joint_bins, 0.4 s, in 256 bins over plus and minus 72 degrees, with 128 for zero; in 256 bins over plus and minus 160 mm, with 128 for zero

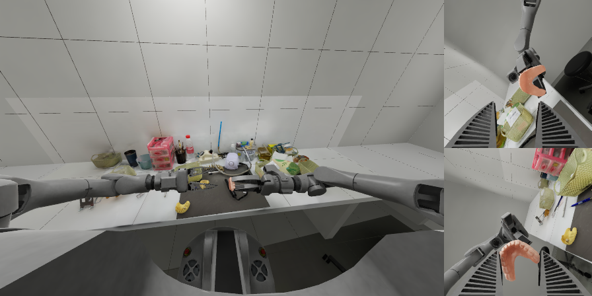R joints -36 -67 -76 -89 106 -44 59, 160 -33 202, 0 100 -1, 26 -1 -97, 59. L joints 29 71 92 -84 -3 -67 2, 187 59 214, 19 -98 -5, -61 -7 -79, 63. Base. Camera -244 24 591, 88 0 -47, 0 -100 1

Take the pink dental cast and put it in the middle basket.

127 129 128 127 129 129 128 40 148 126 110 123 152 127 151 138 128 128 128
